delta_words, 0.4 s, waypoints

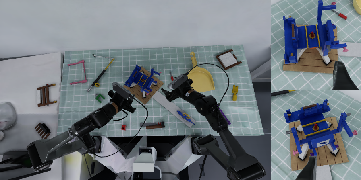R 120 793 274, -49 64 59, 76 0 64, 84. L -74 773 218, 45 68 58, 79 0 -62, 26. Camera 1062, -6 95 30, 100 6 0

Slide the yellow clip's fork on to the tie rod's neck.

R right 39 down 17 away 35 tipnear 5 cw 7 tipright 4 close 41 L left 6 up 1 near 5 tipaway 2 cw 1 tipright 2 open 1
